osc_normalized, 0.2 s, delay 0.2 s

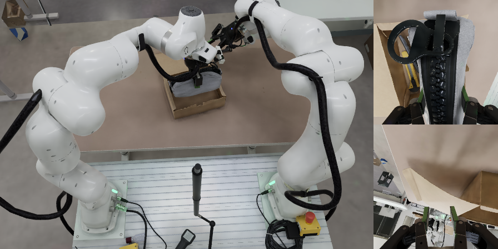R 615 -115 123, 0 73 -68, -93 -25 -26, 36. L 404 -28 154, -12 -4 -99, -96 -24 13, 60. Camera -272 22 1138, 43 -1 -90, -5 -100 -2

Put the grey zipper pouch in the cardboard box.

[0.080, -0.026, -0.050, 0.085, 0.480, -0.295, 0.10, 0.000, 0.000, 0.000, 0.000, 0.000, 0.000, 0.52]
